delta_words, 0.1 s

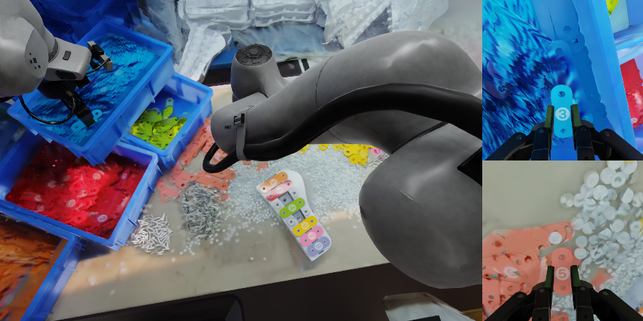R 27 766 421, 1 100 -2, 85 -2 -53, 25. L -370 613 417, 0 100 0, 69 0 -72, 25. Camera 790, 0 90 44, 100 0 0

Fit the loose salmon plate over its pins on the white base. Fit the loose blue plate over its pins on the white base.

R right 9 up 46 near 13 tipaway 1 cw 3 close 24 L left 1 down 2 near 1 tipaway 0 close 25
